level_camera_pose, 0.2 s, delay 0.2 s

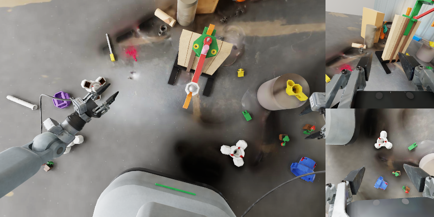R 400 598 -15, -20 90 -39, 11 42 90, 77. L -226 696 120, 69 17 70, 72 -25 -65, 50. Camera 967, -5 100 7, 100 5 0
R600650246480590461511542590077 L443674280569517570572475435050

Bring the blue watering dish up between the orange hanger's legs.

R610657235488589456501544590078 L429679278553523582584473453050
